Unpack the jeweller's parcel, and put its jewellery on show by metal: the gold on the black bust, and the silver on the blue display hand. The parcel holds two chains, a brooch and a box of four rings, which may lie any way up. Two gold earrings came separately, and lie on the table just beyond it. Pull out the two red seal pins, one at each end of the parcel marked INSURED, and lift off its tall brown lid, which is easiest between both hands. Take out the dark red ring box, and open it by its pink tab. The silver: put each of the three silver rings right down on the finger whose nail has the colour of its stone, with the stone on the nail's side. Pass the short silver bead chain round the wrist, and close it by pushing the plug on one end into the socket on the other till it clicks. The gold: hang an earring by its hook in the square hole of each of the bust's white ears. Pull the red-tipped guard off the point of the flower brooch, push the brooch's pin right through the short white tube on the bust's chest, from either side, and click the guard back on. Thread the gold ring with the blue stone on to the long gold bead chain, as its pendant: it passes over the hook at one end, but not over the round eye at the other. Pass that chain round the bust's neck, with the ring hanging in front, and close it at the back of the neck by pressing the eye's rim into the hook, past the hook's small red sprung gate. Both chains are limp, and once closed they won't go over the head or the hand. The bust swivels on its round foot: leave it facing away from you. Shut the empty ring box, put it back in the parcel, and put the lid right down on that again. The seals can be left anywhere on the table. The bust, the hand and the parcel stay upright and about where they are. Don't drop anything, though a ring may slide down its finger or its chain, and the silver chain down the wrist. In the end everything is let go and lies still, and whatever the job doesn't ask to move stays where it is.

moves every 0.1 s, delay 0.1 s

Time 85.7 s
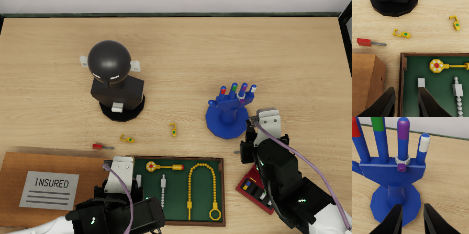C566 R550679327490548587598489517022 L473690298502570571600501496025

R506523470473481489500
R505522469474480490500
R505520468474480490500
R505518467475480491500
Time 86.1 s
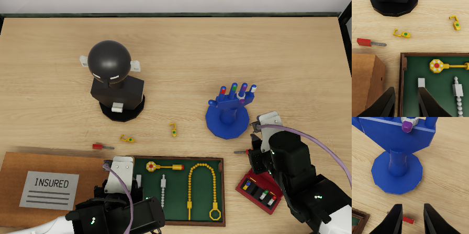C566 R552684321485566573594486532022 L473690298502570571600501496025

R504516467475480491500
R505517467475480491500
R506518466474480491500
R507518466474480491500
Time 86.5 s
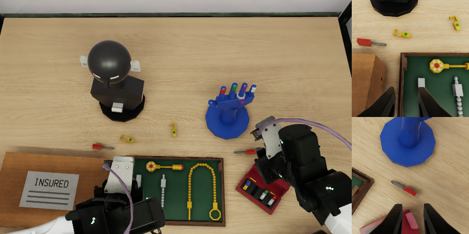C566 R555688313481583552585488551022 L473690298502570571600501496025

R507517466475480491500
R507514466475480492500
R507513465476480492500
R505507473482485495500
